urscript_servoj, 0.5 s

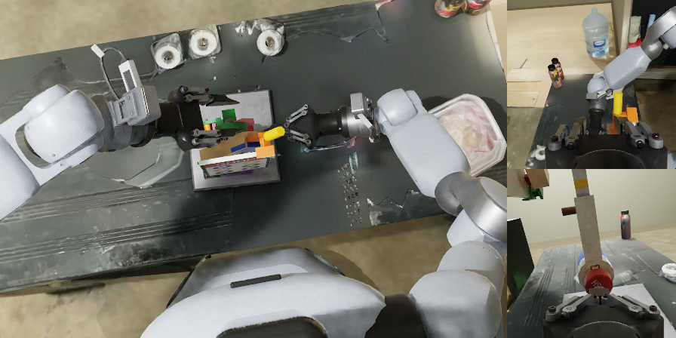R joints -37 61 -22 41 37 31 -70, 412 -70 125, 10 96 -26, 98 -14 -11, 0. L joints -38 -28 74 -122 -67 28 28, 364 -17 505, 6 -75 -66, -100 -4 -5, 42. Camera 118 1 1500, 16 -3 -99, -18 -98 0
servoj([-0.6405, 1.0706, -0.3788, 0.7150, 0.6405, 0.5360, -1.2298]) # right
rq_move(255) # right
servoj([-0.6597, -0.4964, 1.2988, -2.1302, -1.1683, 0.4825, 0.4919]) # left
rq_move(136) # left

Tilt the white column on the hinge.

servoj([-0.5561, -0.3936, 1.3602, -2.0204, -1.0898, 0.2463, 0.5344]) # left
